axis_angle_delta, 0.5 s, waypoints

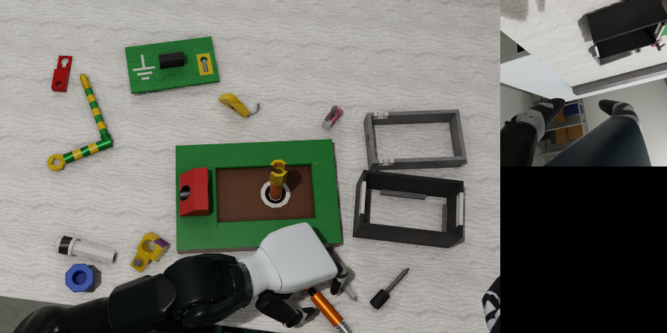R 362 -293 227, 79 -6 -61, 22 96 19, 37, tips -6 63 201, 0 116 198, -12 80 139, -35 88 135, -57 99 133. L 344 -85 60, -34 -36 -87, 72 -69 0, 32, tips -16 80 183, -7 165 173, 5 111 123, 28 117 119, 51 127 115. Camera 196 -3 1006, 33 5 -94, 14 -99 0

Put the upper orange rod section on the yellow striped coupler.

right position: -0.1 0.0 0.0; rotation: 0.77 0.59 -0.22 0.3; gripper: 4.4; thumb: 0.0 0.0 0.0; index: 0.0 -0.1 0.0
left position: -0.5 -0.9 -4.0; rotation: -0.58 -0.75 0.31 2.1; gripper: 3.8; thumb: 0.0 0.0 0.0; index: 0.0 -0.1 0.0
